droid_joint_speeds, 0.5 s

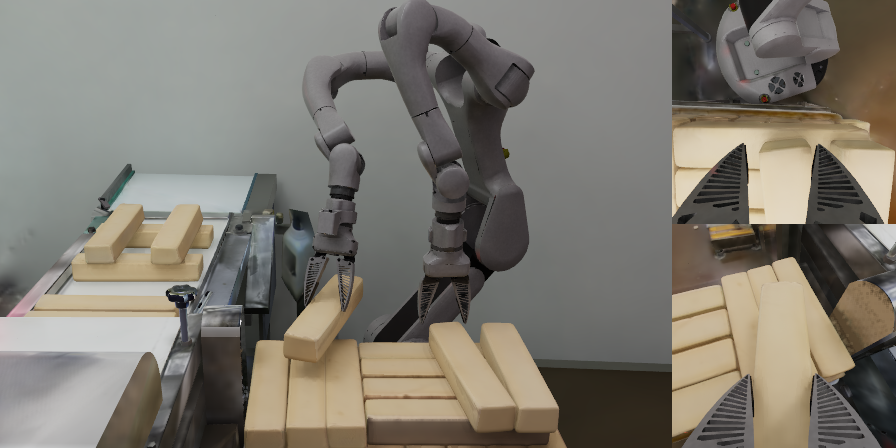R joints 21 -1 -112 -88 126 -30 -36, 464 236 124, 30 38 -88, 79 -62 0, 77. L joints -59 -4 -157 -146 -55 -9 22, 211 327 85, 0 1 -100, -95 32 0, 89. Camera 977 1682 876, -33 -88 -34, -94 35 0

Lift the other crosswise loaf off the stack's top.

[0.00, 0.00, 0.00, 0.00, 0.00, 0.00, 0.00, 0.40, -0.12, 0.10, 0.36, 0.13, 0.33, -0.21, -0.08, 0.26]
